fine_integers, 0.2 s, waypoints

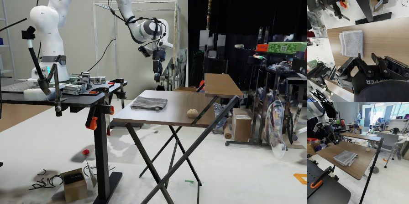R 569 97 120, -1 -38 -92, 2 92 -38, 47. Camera 818 -1180 328, -20 95 -25, 98 21 0
56902,9719,12027,-248,-30793,6117,4691

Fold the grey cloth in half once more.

55726,9063,8222,-217,-30305,8119,3877
